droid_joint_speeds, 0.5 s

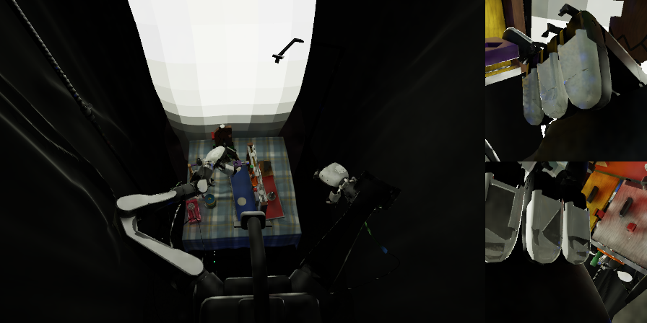R joints -95 -23 50 9 72 -40, 362 -324 124, -6 46 -89, -94 -33 -11, 85, tips 37 131 72, 41 19 87, 26 79 3, 39 82 -12, 57 74 -22. L joints 31 -64 60 128 36 -123, 486 31 131, 3 -96 -29, 100 3 0, 27, tips 23 -99 80, 24 -50 85, 19 -76 14, 35 -76 4, 52 -75 -7. Camera -126 46 1162, 52 -3 -85, -4 -100 1

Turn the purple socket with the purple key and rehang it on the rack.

[0.00, 0.00, 0.00, 0.00, 0.00, 0.00, 0.05, 0.000, 0.000, 0.000, 0.000, 0.000, 0.000, 0.000, 0.000, 0.000, 0.000, 0.000, 0.000, 0.000, 0.000, 0.000, -0.05, -0.04, 0.04, -0.02, -0.05, 0.06, 0.96, 0.000, 0.000, 0.000, 0.000, 0.000, 0.000, 0.000, 0.000, 0.000, 0.000, 0.000, 0.000, 0.000, 0.000, 0.000]
